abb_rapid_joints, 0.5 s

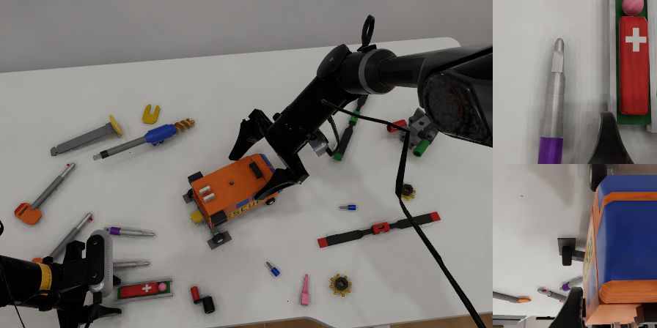R joints 17 152 -104 52 62 51, 378 -25 82, -28 66 -70, -92 -39 0, 80. L joints 5 138 -34 71 -34 25, 217 215 20, 3 -51 -86, -100 -5 -1, 41. Camera 19 24 718, 51 -6 -86, -11 -99 0
T_ROB_R: MoveAbsJ [17.2,151.7,-103.6,52.3,62.0,50.6], vmax, fine, tool0;
T_ROB_R: g_MoveTo 80.3;
T_ROB_L: MoveAbsJ [5.3,138.1,-33.6,71.3,-33.6,25.4], vmax, fine, tool0;
T_ROB_L: g_MoveTo 41.2;

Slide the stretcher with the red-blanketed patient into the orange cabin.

T_ROB_R: g_MoveTo 80.6;
T_ROB_L: MoveAbsJ [5.1,138.8,-34.5,70.7,-33.5,25.8], vmax, fine, tool0;
T_ROB_L: g_MoveTo 17.2;
